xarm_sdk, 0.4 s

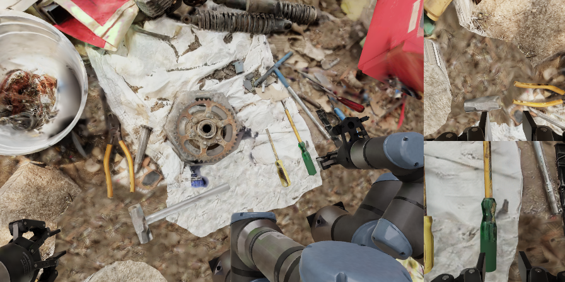R 238 -192 88, 0 0 -100, 2 -100 0, 39. L 306 531 249, 0 -26 -96, 100 -8 2, 42. Camera 365 302 899, 5 -22 -98, -34 -92 19
right.set_servo_cartesian([237.6, -192.3, 87.5, 179.9, -0.2, 1.4])
right.set_gripper_position(376)
left.set_servo_cartesian([306.4, 531.2, 248.7, 178.8, 15.2, 84.9])
left.set_gripper_position(405)

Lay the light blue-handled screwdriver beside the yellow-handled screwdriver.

right.set_servo_cartesian([240.1, -194.1, 88.9, 180.0, 0.0, 1.8])
right.set_gripper_position(377)
left.set_servo_cartesian([306.4, 531.2, 248.8, 178.7, 15.3, 84.8])
left.set_gripper_position(408)
